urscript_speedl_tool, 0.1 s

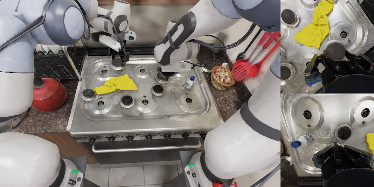R 170 658 595, 2 100 -2, -100 2 -5, 0. L -122 663 725, -14 98 -16, -79 -1 61, 79. Camera 719, 2 80 59, 100 -3 0

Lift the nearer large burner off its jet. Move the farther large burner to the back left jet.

speedl(in_tool([-0.026, -0.003, 0.009, 0.00, 0.00, 0.00]), a=5) # right
rq_move(138) # right
speedl(in_tool([0.046, 0.028, 0.013, -0.03, 0.00, 0.12]), a=5) # left
rq_move(144) # left
